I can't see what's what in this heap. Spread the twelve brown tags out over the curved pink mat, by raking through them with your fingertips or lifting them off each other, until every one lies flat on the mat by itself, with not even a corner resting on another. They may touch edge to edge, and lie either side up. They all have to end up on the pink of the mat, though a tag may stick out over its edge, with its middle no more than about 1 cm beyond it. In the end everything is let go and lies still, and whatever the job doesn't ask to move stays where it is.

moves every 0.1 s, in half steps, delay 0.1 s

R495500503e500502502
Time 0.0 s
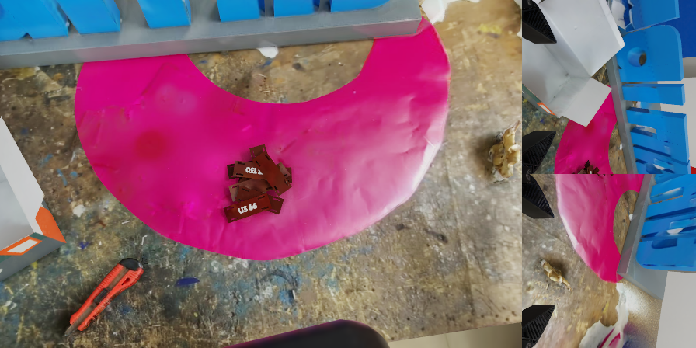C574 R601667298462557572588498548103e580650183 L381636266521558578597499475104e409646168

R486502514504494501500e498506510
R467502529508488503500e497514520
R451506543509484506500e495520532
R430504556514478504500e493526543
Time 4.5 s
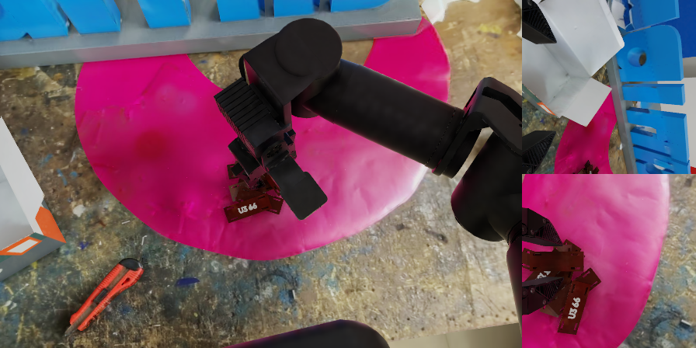C574 R498701313508600506418510443040e561627286 L381636266521558578597499475104e409646168

R500514498e504476513
R500508498498500500477e507468517
R509500507502498498478
R507502505502500498483
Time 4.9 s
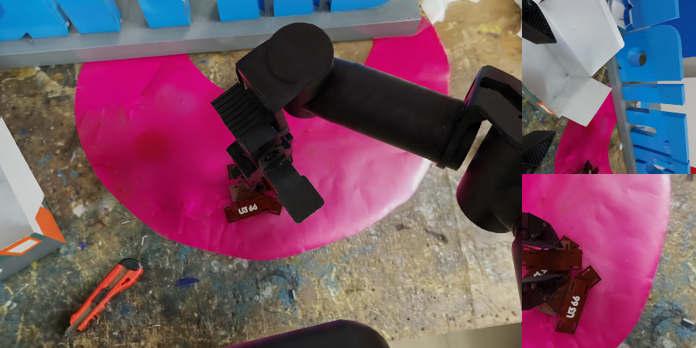C574 R497703312507600505418509443027e561625288 L381636266521558578597499475104e409646168

R506502503500500498491
R504490501493500509491e517478509
R502478500487500518491e529474509
R509480509494500509490
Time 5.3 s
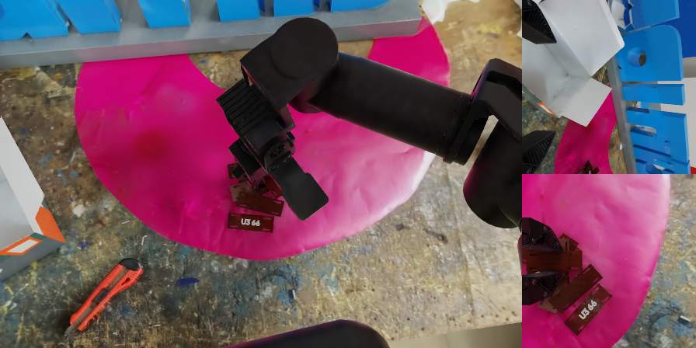C574 R497702311503600501418503443027e563623288 L381636266521558578597499475104e409646168

R501480504499518504490
R498474500500534502490
R502484500500522500490
R500494498
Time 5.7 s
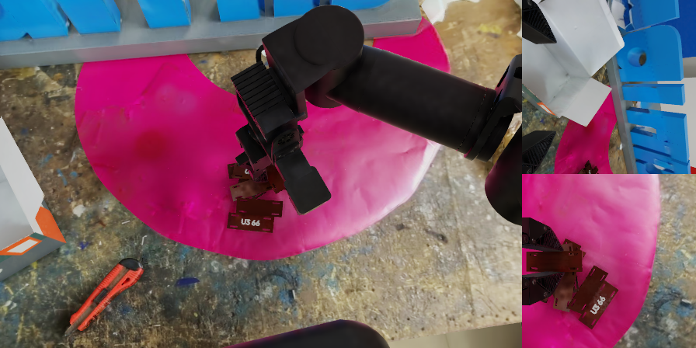C574 R498697313500600500411500455027e568622288 L381636266521558578597499475104e409646168

hold
hold
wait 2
R502502514500508502490e500500500
R509508548500524500490e495496503
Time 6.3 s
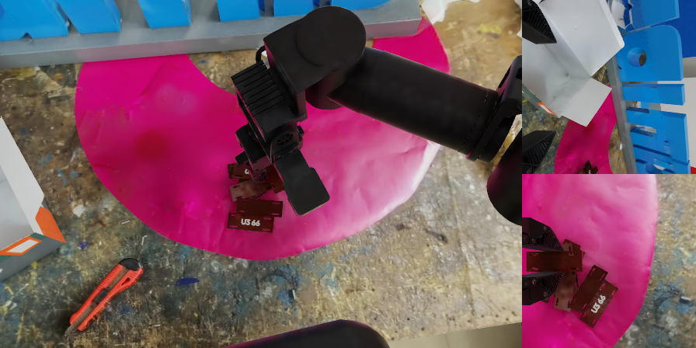C574 R498697313500600500410500457027e568622288 L381636266521558578597499475104e409646168

R521514584500542500490e489492506
R528514604500550500490e485488508
R535510599500546500490e485488508
R526506567502532500490e489492504
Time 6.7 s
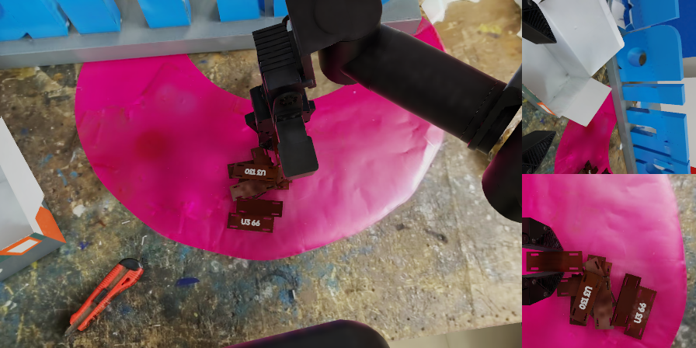C574 R504701331500600499401500487027e567620289 L381636266521558578597499475104e409646168

R510502528502514500490e498496502
R499500506
hold
hold
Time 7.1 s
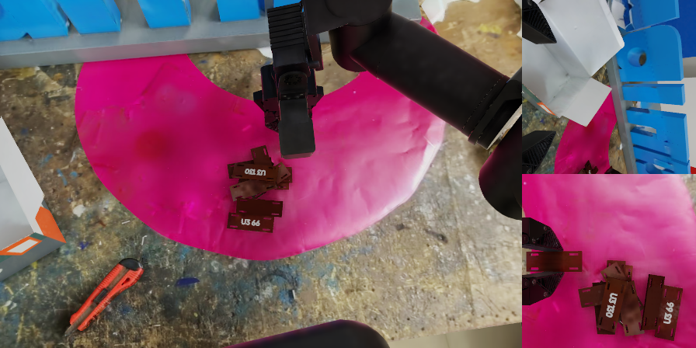C574 R505701334500600500400500493027e566620289 L381636266521558578597499475104e409646168

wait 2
R500508500
R500518500
R502524500
R500526498
R500524498
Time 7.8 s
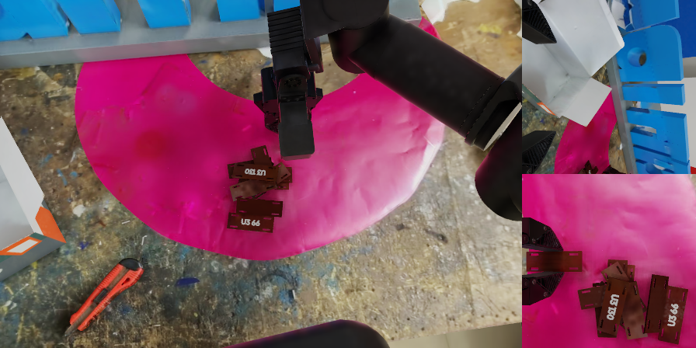C574 R505705335500600500400500493027e565620289 L381636266521558578597499475104e409646168

R501524496
R501516496
R502508498500500500514
R500502500500500500513
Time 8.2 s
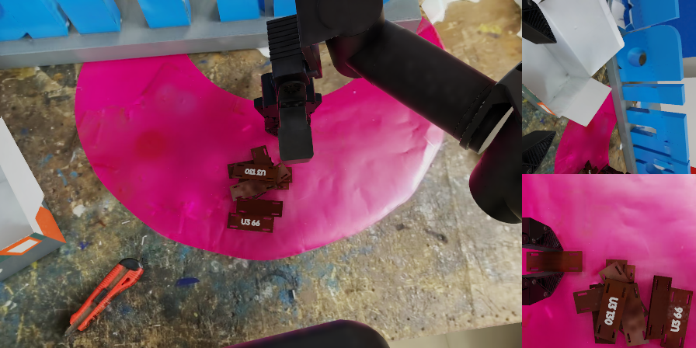C574 R505707335500600500400500493029e564621289 L381636266521558578597499475104e409646168

R502490498500500500510
R502480498
R502480502502484502500
R499482504504466503500
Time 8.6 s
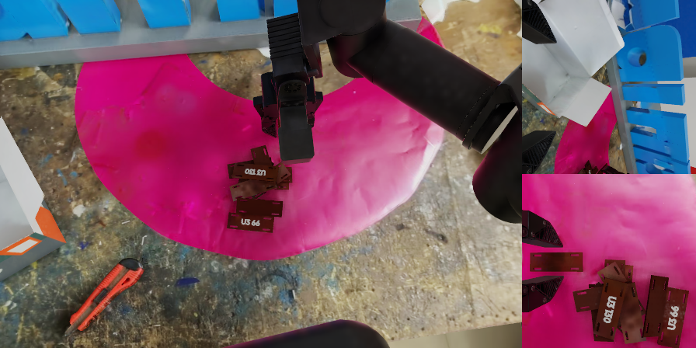C574 R505705334499600500401499488038e564620289 L381636266521558578597499475104e409646168

R501484504506460503500
R499484504506462503500
R503486505506462503500
R500486502506462503500
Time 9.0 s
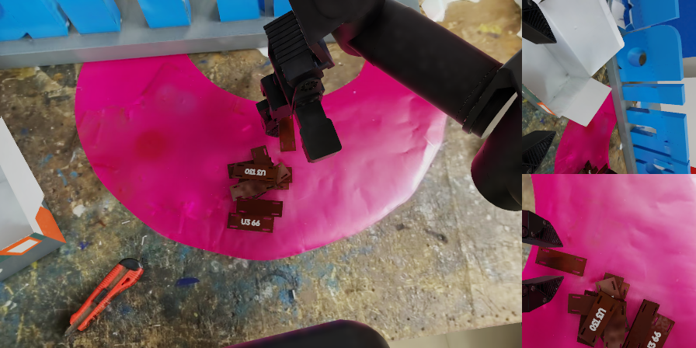C574 R505702334495600503408497460038e562616291 L381636266521558578597499475104e409646168

R500484502504462503500
R498484502504460503500
R499484504506460503500
R498484502505460505500e513458510
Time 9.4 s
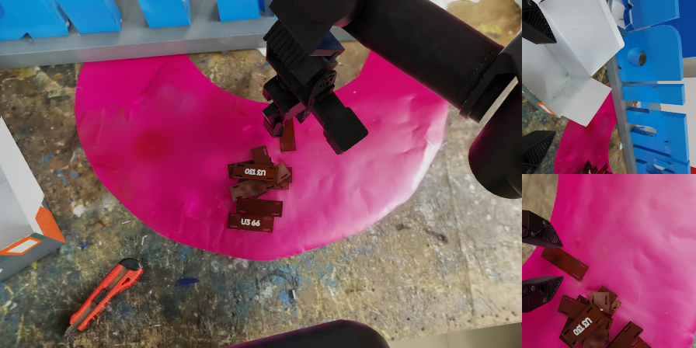C574 R505700335492600504424497436038e561611293 L381636266521558578597499475104e409646168

R498488500504478503500e513466508
R511492508505494497500
R506500503
R504500501
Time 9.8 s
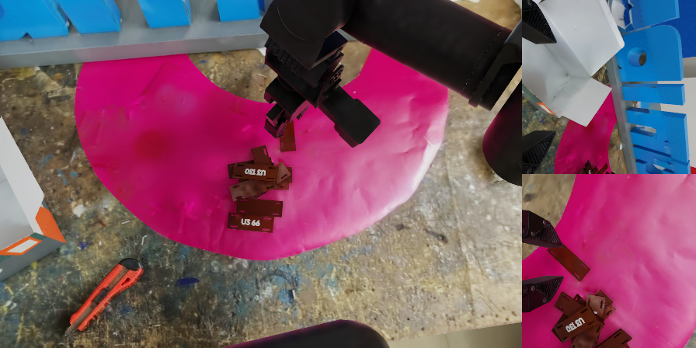C574 R504699334490599505430496428038e562607294 L381636266521558578597499475104e409646168

hold
hold
hold
hold
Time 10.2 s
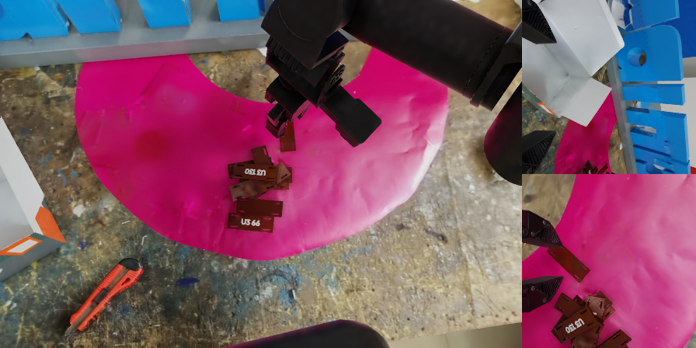C574 R505699335490599505430497428038e563607294 L381636266521558578597499475104e409646168

R494500497502496500500e500498500
R481500489504484503500e502496500
R468498475508468503500e504490503
R456498457510456504500e508486503
R455498440508446503500e508484503
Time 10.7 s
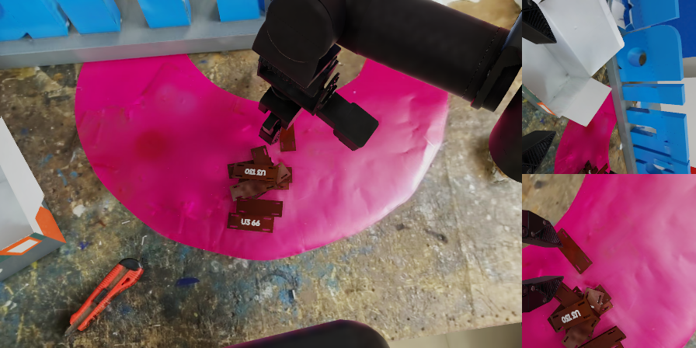C574 R498699330487599507446499416038e564605294 L381636266521558578597499475104e409646168

R459500427505444505500e510484502
R465500424503448505500e510486502
R480502432502458502500e508488501
R489500454500474500500e504492501
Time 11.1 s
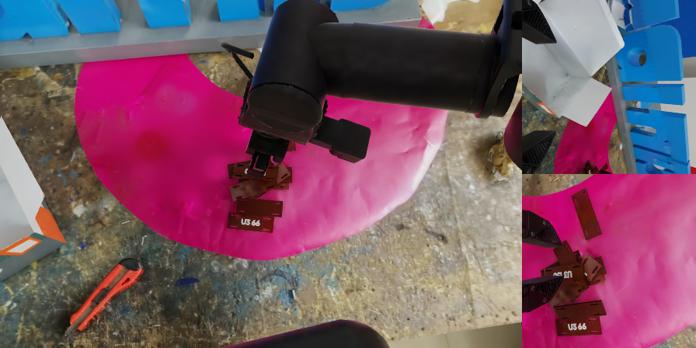C574 R491699315481598504479500402038e565603295 L381636266521558578597499475104e409646168

R499500482500490500500e502496500
hold
hold
hold
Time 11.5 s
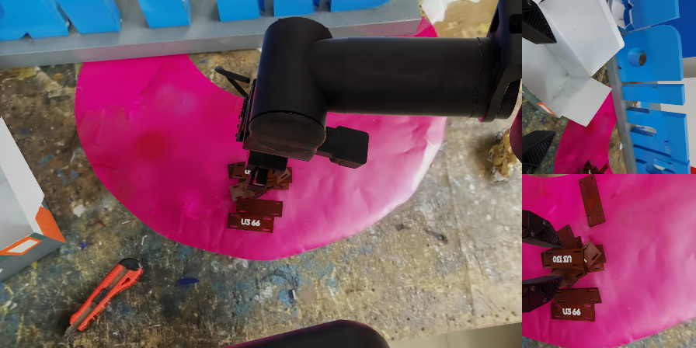C574 R491699313481598503484500401038e565602295 L381636266521558578597499475104e409646168

hold
R493508505494500501500
R489516508488500500500
R491514509492502501500
R495516505
R498520502
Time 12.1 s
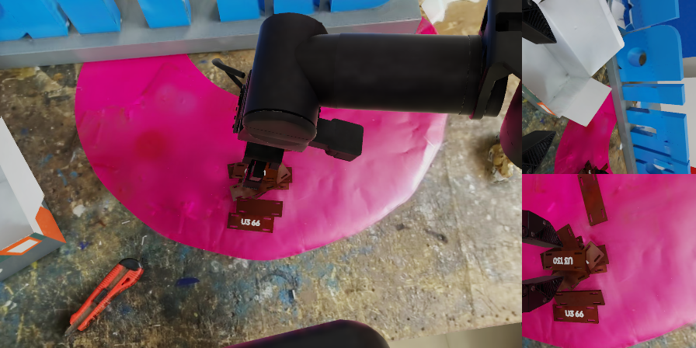C574 R489701314480598498483494402038e563602295 L381636266521558578597499475104e409646168

R499516496
R499506496500500500479
R498502500500500500479
R498500498500500500484
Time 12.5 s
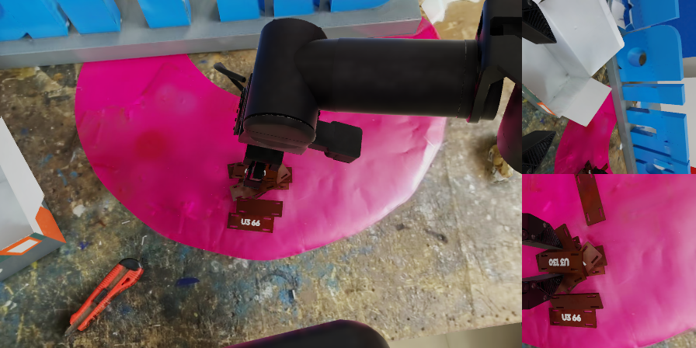C574 R489704314480598498483494402027e563603295 L381636266521558578597499475104e409646168

R498500498500500500491
R498488500507500505491
R498476500515502510491
R500470500509520507490
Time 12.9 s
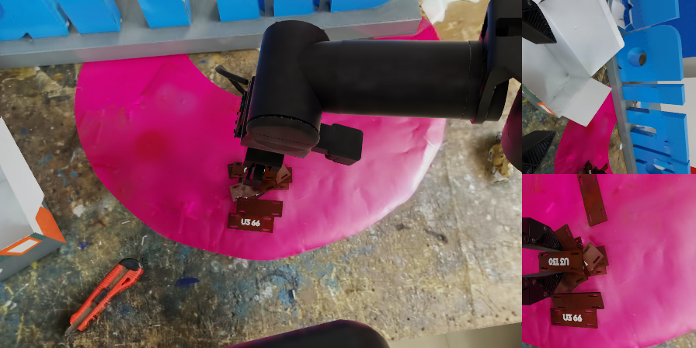C574 R489701314477597504483500402027e565604294 L381636266521558578597499475104e409646168

R500470498502534502490
R498482502500522502490e502498500
R499484504500524502490e504494501
R505476505500534498490
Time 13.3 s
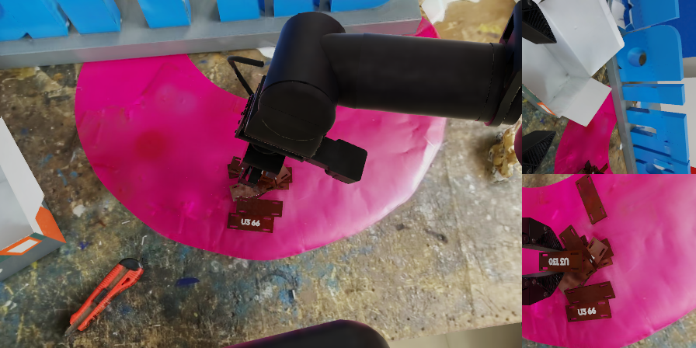C574 R489697313477597508464499407027e568605294 L381636266521558578597499475104e409646168

R503482509500522500490
R499496506502506500490
hold
hold
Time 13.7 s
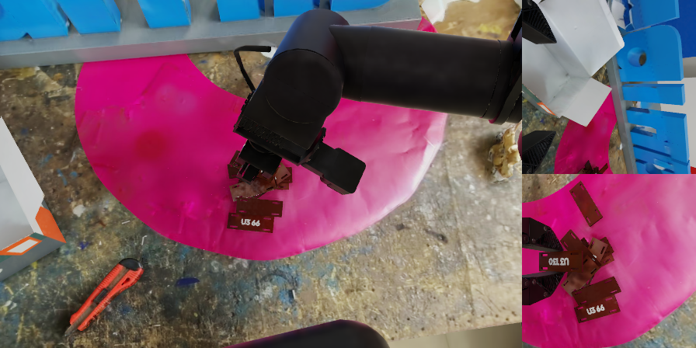C574 R489695314479597511455500411027e569605294 L381636266521558578597499475104e409646168

hold
hold
R510504512500502500490e506498499
R541514545500508500490e525492496
R586526584500516500490e546486493
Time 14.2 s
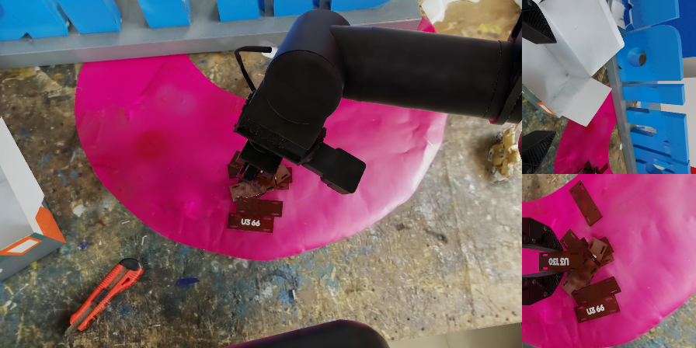C574 R491696317478597511454499411027e572604293 L381636266521558578597499475104e409646168

R621528606500520500490e558482489
R635524604500520498490e561482485
R624516586502518498490e551484486
R587508554502512498490e534490489
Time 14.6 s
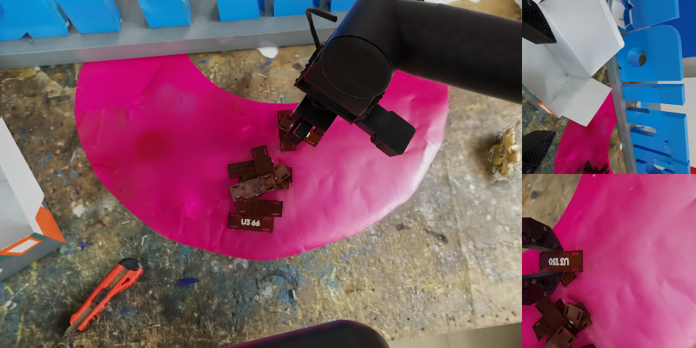C574 R515701336479597513443499418027e581602291 L381636266521558578597499475104e409646168

R541502523e513496496
R509498507
R504498503
R504500503
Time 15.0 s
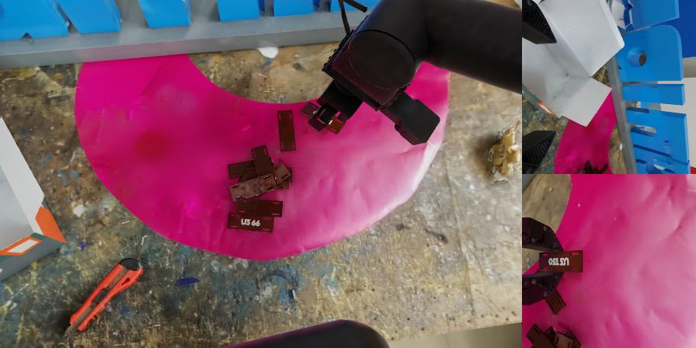C574 R520701339480597514441500419027e584601290 L381636266521558578597499475104e409646168

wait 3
R502510502
R502522502
R500518498
R499518496
R498520500
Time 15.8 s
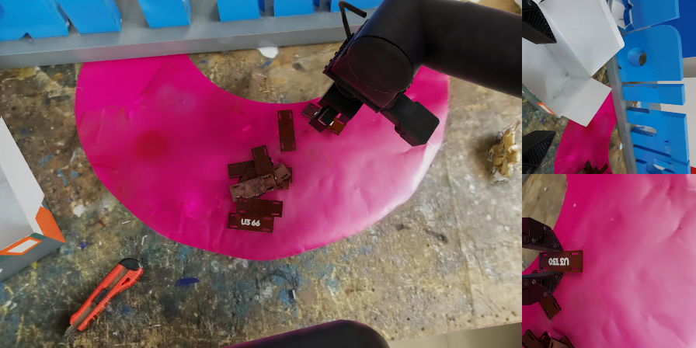C574 R520704340480597515441500419027e584602290 L381636266521558578597499475104e409646168

R499520496
R497510495498500500514
R496504497500500500513
R498490500500500500510
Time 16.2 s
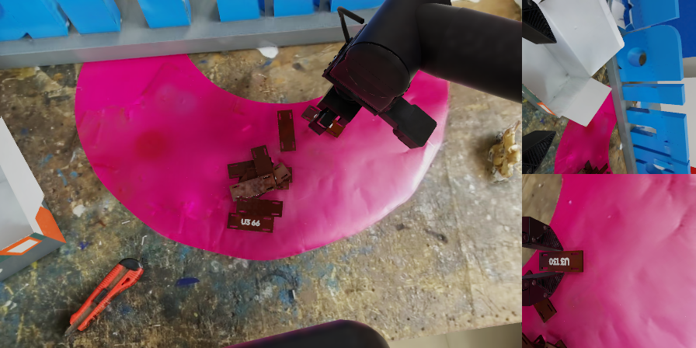C574 R520707340481597515441500419035e583603290 L381636266521558578597499475104e409646168

R498478498
R498468502500482500500
R498466502500466500500
R500480500500478498500
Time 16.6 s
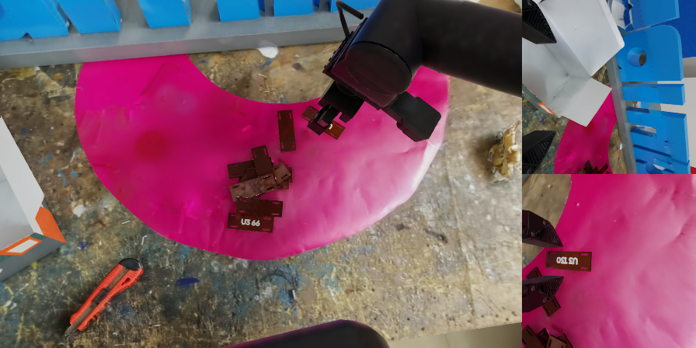C574 R520702339479597511451499413038e583600291 L381636266521558578597499475104e409646168

R500480500500478498500
R498476498500466498500
R498480502502476498500
R500492500500494500500
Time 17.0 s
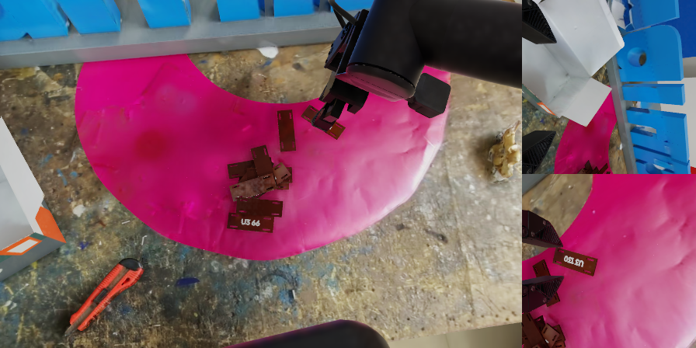C574 R520698339478597508467500406038e584595291 L381636266521558578597499475104e409646168

hold
hold
hold
R453504464500482500500e479500507
R361508379500442498500e432500522
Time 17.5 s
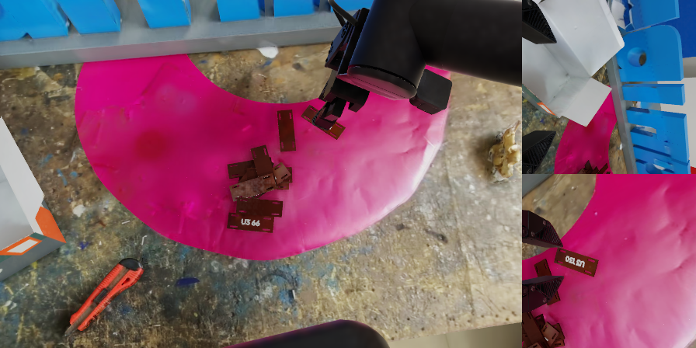C574 R518698337478597507470500405038e580594292 L381636266521558578597499475104e409646168

R303508299499410496500e392498530
R346506310499422496500e401498523
R438504405498462498500e454498509
R491502480500490498500
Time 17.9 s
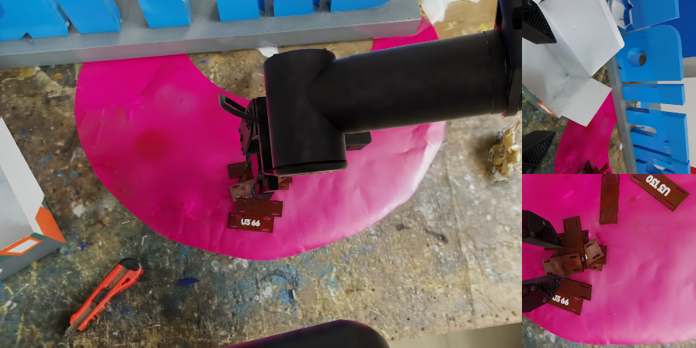C574 R489699306480598496517499401038e567594295 L381636266521558578597499475104e409646168

hold
hold
hold
R512502504510496502500
R523506510517492505500
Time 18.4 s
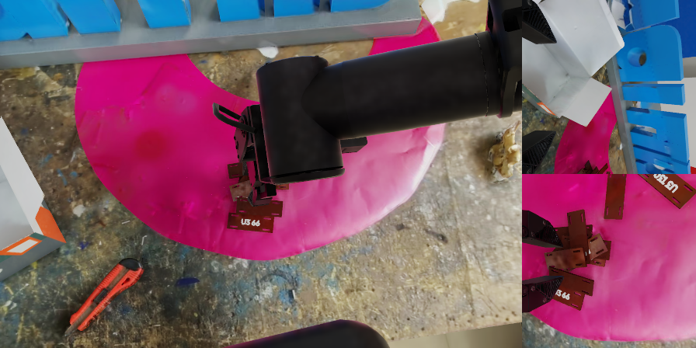C574 R490699307479598499519503402038e568594295 L381636266521558578597499475104e409646168

R526506504514492504500
R522506501515490504500
R517506505521486505500
R514514498512492502500
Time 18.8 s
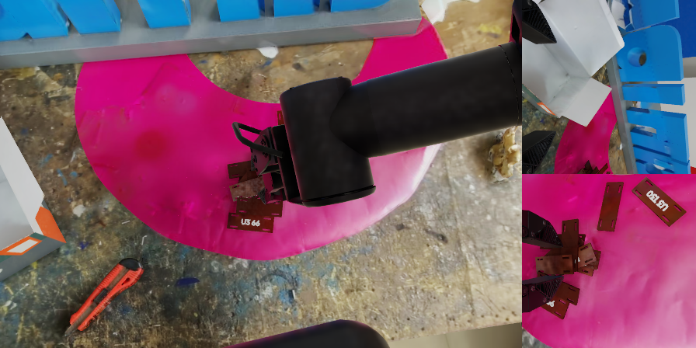C574 R494701309475596511526517405038e573594294 L381636266521558578597499475104e409646168

R505518493
R498512498500500500479
R498504498500500500479
R498500500500500500484
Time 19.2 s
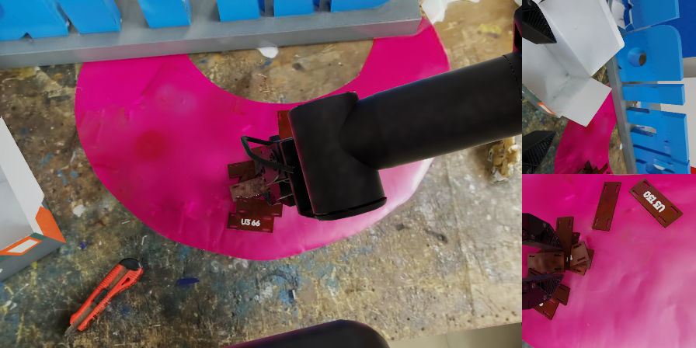C574 R495703309475596512526518405027e574595294 L381636266521558578597499475104e409646168

R500500498500498500491
R501488496484496499491
R499476496466492497491
R502480514482496497490
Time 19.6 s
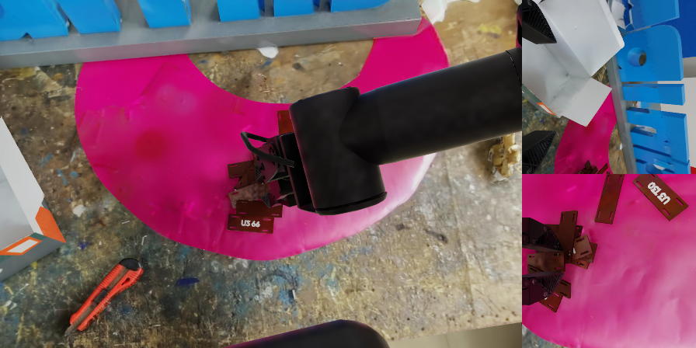C574 R495701306476597497530505405027e574593294 L381636266521558578597499475104e409646168

R499480516498518500490
R500476500498534502490
R495468503499538504490
R495468503500538502490
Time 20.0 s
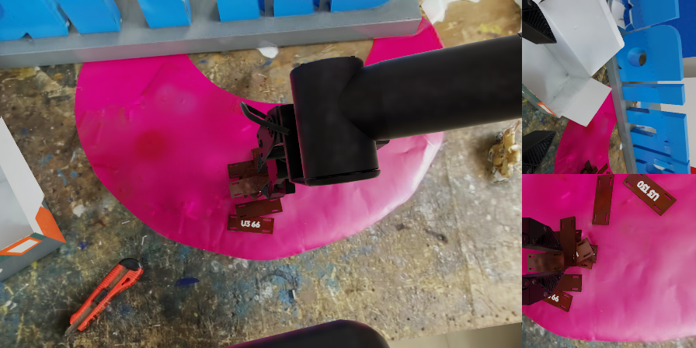C574 R496696308476597501511504401027e574593294 L381636266521558578597499475104e409646168

R496470501498538502490
R495470503498540502490
R497482504498524502490
R495494503
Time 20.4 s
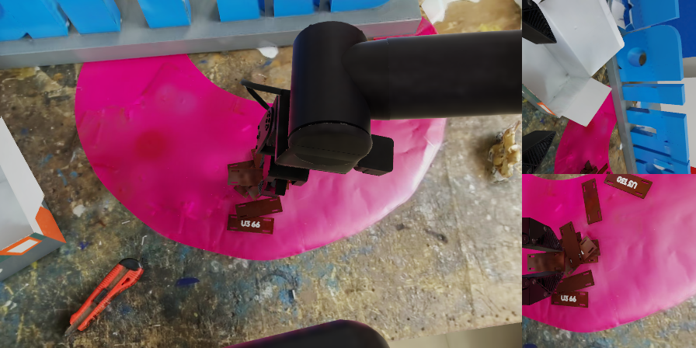C574 R495691308477597505487502401027e575595294 L381636266521558578597499475104e409646168

R500500502
hold
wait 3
R539514547498518502490e528504492
R645548644495558503490e584512469
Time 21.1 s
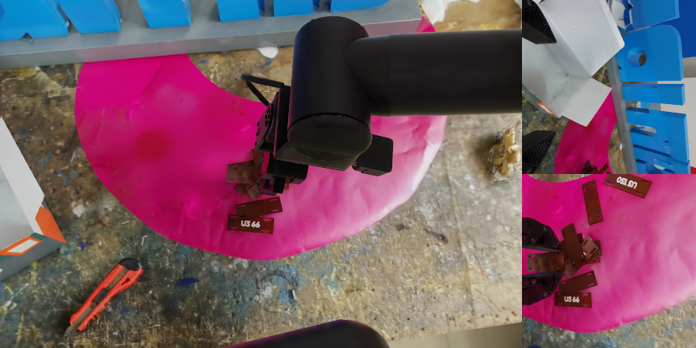C574 R497692311475597505483501401027e580596292 L381636266521558578597499475104e409646168

R767576704496588499490e624516447
R699554623499558496490e581510460
R639534558499534496490e549506473
R557514525500514502490e522504487
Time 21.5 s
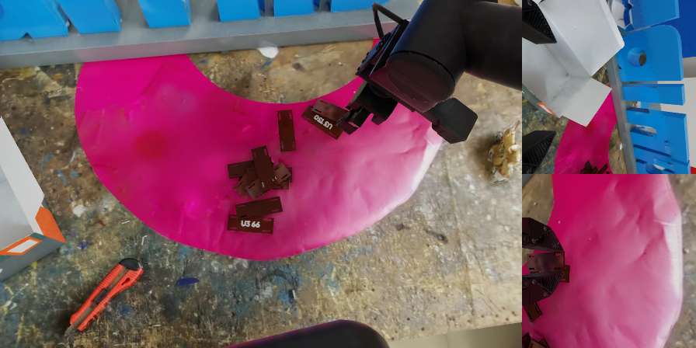C574 R533702339479597513445499417027e594598286 L381636266521558578597499475104e409646168

R543510513500510498490
R497502495
R496502497
hold
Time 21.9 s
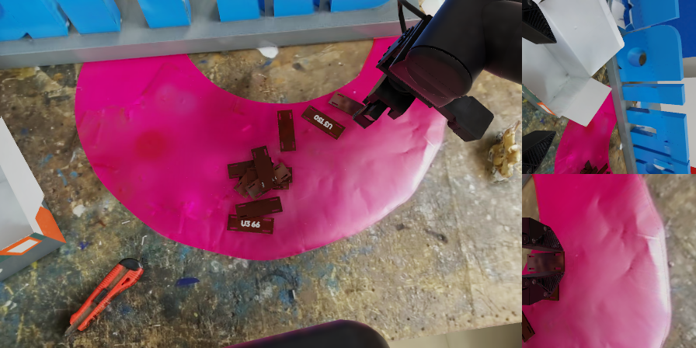C574 R539703340481597514441500419027e596599285 L381636266521558578597499475104e409646168

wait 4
R500510500
R500520500
R502516500500500500514
R502508498500500500513
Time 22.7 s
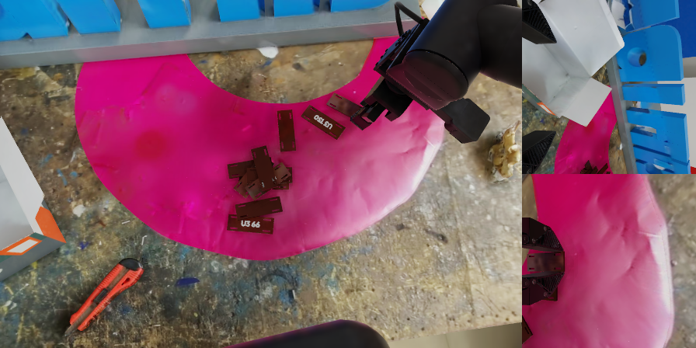C574 R538705340480597514441500419028e595599285 L381636266521558578597499475104e409646168

R502490500500500500510
R504478501
R504468503494516497500
R502466502491532493500
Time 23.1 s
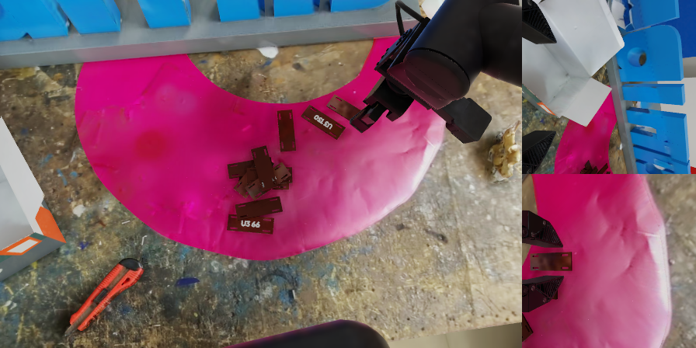C574 R539702339482598513437498422038e594599285 L381636266521558578597499475104e409646168

R499466508491536493500
R499468506491536494500
R503470507491536493500
R501472506489536492500
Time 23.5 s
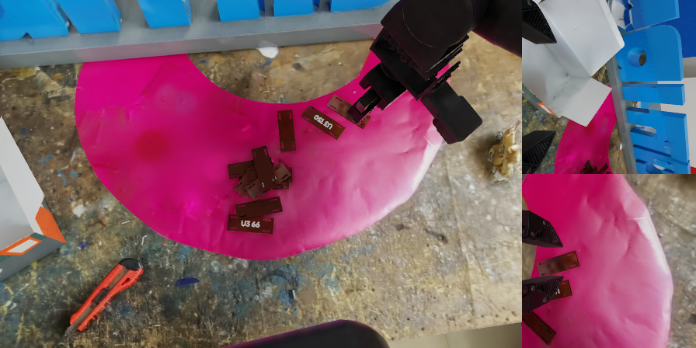C574 R539696339491599509419498442038e590598288 L381636266521558578597499475104e409646168

R501482506495522495500
R505494507500506498500
hold
hold
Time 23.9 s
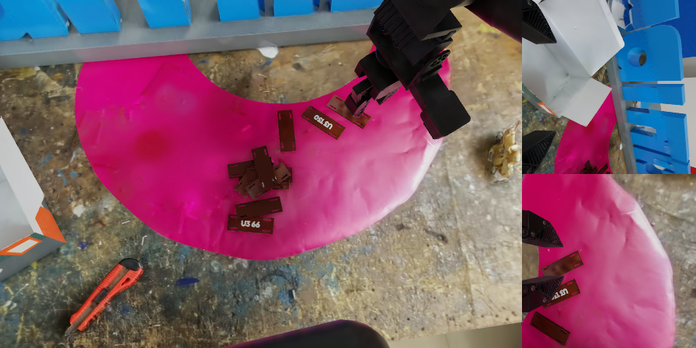C574 R539694340493599507414498450038e587598289 L381636266521558578597499475104e409646168

hold
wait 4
R484502499e493502503
R443508499503502505500e483510505
R394514491507506507500e470518509
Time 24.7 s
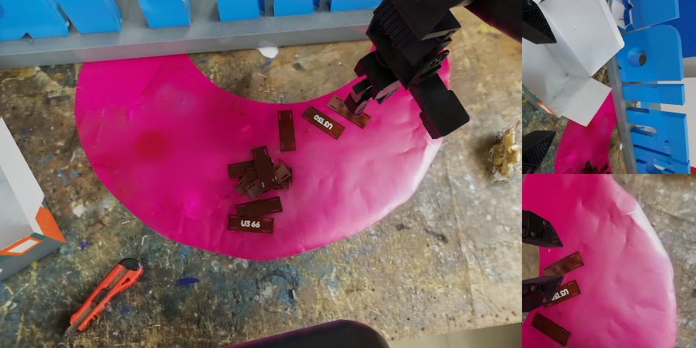C574 R535694341492599509413498451038e585599290 L381636266521558578597499475104e409646168

R363520470505512507500e458526512
R353524446499516504500e447532514
R366526422492520499500e444536511
R389524406485522494500e444536507
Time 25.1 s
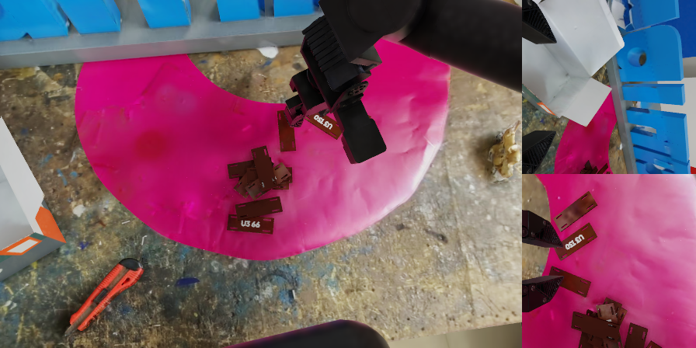C574 R507697333491599511407496463038e577604292 L381636266521558578597499475104e409646168

R419522400481522489500e449534504
R445516410481516489500e459528502
R469510438487508492500e474518500
R488506474495504495500e488508500
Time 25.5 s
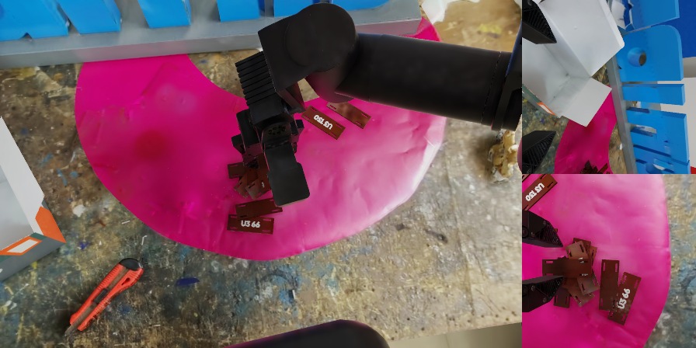C574 R495700316499600501403500476038e569609293 L381636266521558578597499475104e409646168

R495502491
R499502496
R499502496
hold
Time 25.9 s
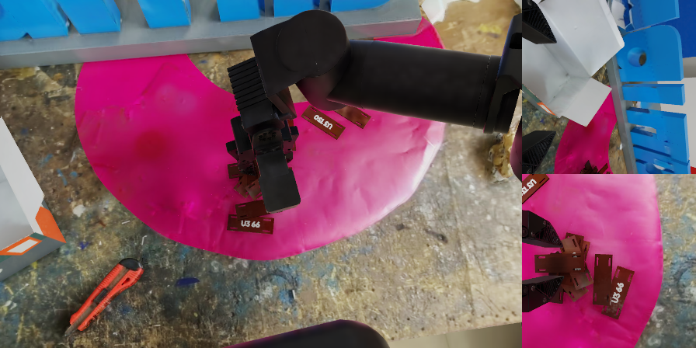C574 R495700315500600500403500476038e567610293 L381636266521558578597499475104e409646168

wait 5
R496504510
R493508519500498498500
R492508525
R492508523502498498500
